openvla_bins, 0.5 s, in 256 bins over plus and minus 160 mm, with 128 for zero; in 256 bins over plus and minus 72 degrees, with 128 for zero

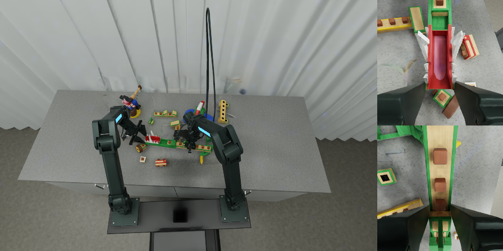R 4 114 1091, -22 57 79, -18 77 -61, 31. L -254 83 1131, 53 60 61, -19 78 -60, 42. Camera 1137, -1 -46 -89

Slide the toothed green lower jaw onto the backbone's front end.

128 128 128 128 128 128 47 139 129 127 128 128 128 77
